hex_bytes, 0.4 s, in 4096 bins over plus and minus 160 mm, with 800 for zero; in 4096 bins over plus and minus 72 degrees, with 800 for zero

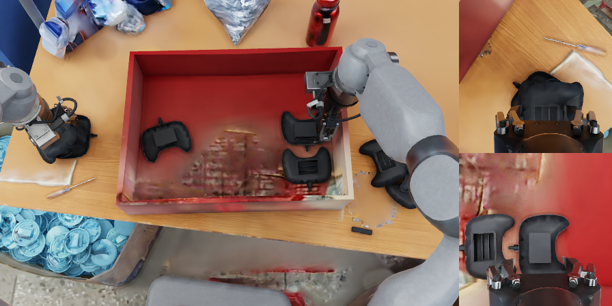R 210 1074 442, -14 99 -1, -4 1 100, 76. L -405 1052 416, -2 99 14, -79 7 -61, 69. Camera 1135, 0 94 33, 100 0 0

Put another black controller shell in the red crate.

7E77B42E07D779D76A234A7A6235177EB85F694810
